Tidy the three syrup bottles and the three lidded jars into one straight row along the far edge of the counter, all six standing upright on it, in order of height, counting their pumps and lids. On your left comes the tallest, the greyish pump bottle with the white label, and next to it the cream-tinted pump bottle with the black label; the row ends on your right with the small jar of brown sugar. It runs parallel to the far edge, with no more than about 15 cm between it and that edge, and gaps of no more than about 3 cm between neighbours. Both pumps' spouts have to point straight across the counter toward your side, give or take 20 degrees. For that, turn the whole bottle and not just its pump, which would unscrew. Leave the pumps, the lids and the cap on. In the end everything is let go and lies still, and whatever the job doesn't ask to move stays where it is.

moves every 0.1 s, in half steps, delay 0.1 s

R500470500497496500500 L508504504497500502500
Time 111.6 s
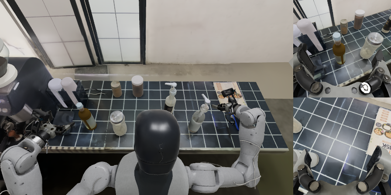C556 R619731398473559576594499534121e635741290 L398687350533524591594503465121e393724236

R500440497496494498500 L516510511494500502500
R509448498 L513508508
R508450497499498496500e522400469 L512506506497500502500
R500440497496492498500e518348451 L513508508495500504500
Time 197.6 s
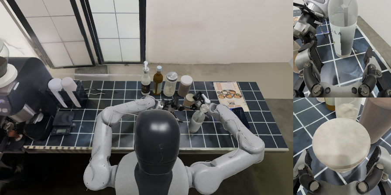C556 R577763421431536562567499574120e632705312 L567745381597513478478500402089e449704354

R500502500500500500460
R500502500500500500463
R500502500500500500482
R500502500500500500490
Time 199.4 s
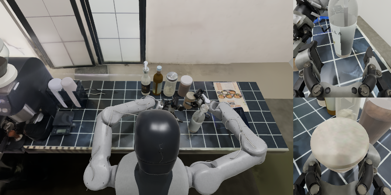C556 R577757421431537562567499574080e633704310 L567745381597513478478500402089e449704354

R501496502
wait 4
R522498516500506500490
R542496533500512500490
R554500542499514498490
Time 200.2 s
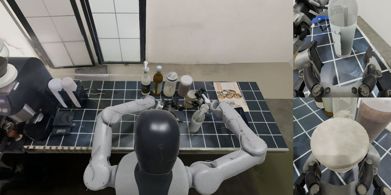C556 R580755423433536565569499572080e632703311 L567745381597513478478500402089e449704354

R553502540499512498490
R551502544499512498490
R549502548499514498490
R542504553499514498490
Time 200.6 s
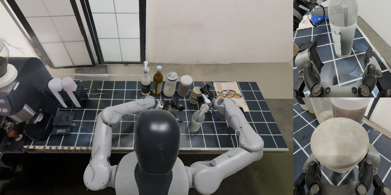C556 R591754433439536571576499565080e630703315 L567745381597513478478500402089e449704354

R538506554499514498490
R527510560499516498490
R518512564499516498490
R505512536499508498490
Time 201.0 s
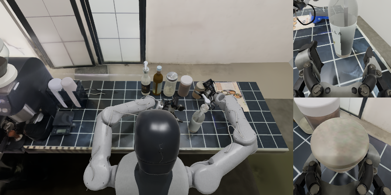C556 R599754445448535578583499556080e626703322 L567745381597513478478500402089e449704354

R498520531499508498490
R502524539497510500490
R498524537497508500490
R498518521
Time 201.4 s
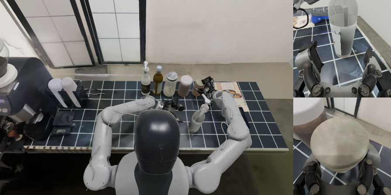C556 R600756453453536581587499550080e621705329 L567745381597513478478500402089e449704354

R498524511
R499526508499502498490
R496528505
R498522504
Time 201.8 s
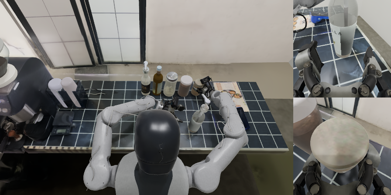C556 R599760456455536582587499549080e619707332 L567745381597513478478500402089e449704354

R499520506500502500490
R498518504
R498520504
R499518506499502498490
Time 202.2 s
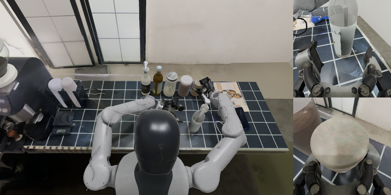C556 R599762457456536582588499548080e618709333 L567745381597513478478500402089e449704354

R498514504
R498508501
R502508499
R502508499
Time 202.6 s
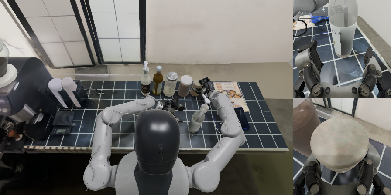C556 R599763458456536582588499547080e617710334 L567745381597513478478500402089e449704354

R502508499
R500508497
R499506498
R499506498
R500506497
R500506497
R500506497
R500504497497500500514 L500500500500500500531
R500504497497500500511 L498500501500500500531
